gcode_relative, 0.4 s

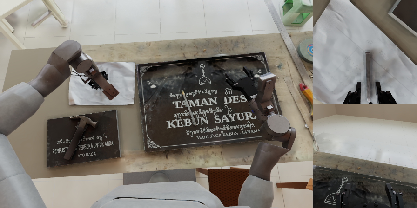R 464 -347 130, 93 24 -28, 26 -97 2, 70. L 492 227 28, 0 -1 -100, -65 76 -1, 28. Camera 156 -17 855, 26 0 -96, -6 -100 -2

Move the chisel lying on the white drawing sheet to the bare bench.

T2 G91 G1 X0.2 Y1.1 Z-7.9 A0.1 B0.0 C-0.1 S27.1
